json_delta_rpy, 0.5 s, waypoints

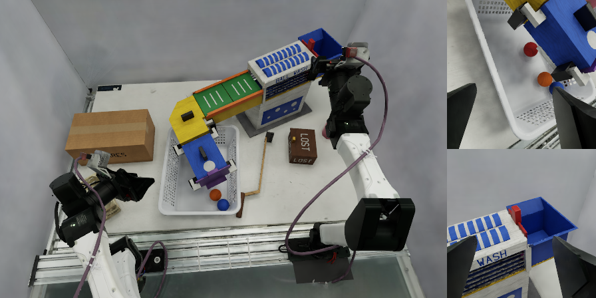R 457 -336 399, 97 -5 22, -6 -100 1, 82. L 203 242 213, 75 -61 -26, -45 -76 48, 83. Camera -141 10 932, 51 -3 -86, -7 -100 -1

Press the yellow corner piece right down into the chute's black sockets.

{"right": {"position": {"x": -1.0, "y": 0.1, "z": -20.5}, "rotation": {"roll": 0.5, "pitch": 4.9, "yaw": 0.0}, "grip": 1.00}, "left": {"position": {"x": 0.0, "y": -0.1, "z": 0.2}, "rotation": {"roll": 0.0, "pitch": 0.1, "yaw": 0.0}, "grip": 1.00}}
